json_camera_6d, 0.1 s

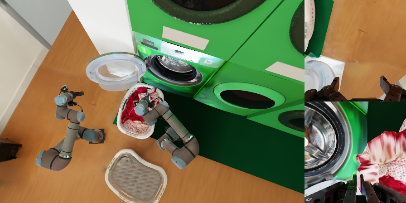R -41 -47 1520, 16 -37 91, -27 88 40, 9. L -685 -81 1540, -2 -24 97, -100 5 0, 87. Camera 2087, 0 -24 -97
{"right": {"position": [-0.041, -0.047, 1.520], "rotation": [0.949, 0.311, -0.043, -0.268, 0.875, 0.403], "gripper": 0.009}, "left": {"position": [-0.685, -0.081, 1.540], "rotation": [0.045, 0.969, 0.243, -0.999, 0.048, -0.004], "gripper": 0.087}}

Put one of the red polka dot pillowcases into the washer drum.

{"right": {"position": [0.016, -0.130, 1.522], "rotation": [0.982, 0.183, -0.044, -0.107, 0.736, 0.668], "gripper": 0.000}, "left": {"position": [-0.685, -0.082, 1.540], "rotation": [0.045, 0.969, 0.243, -0.999, 0.048, -0.004], "gripper": 0.087}}
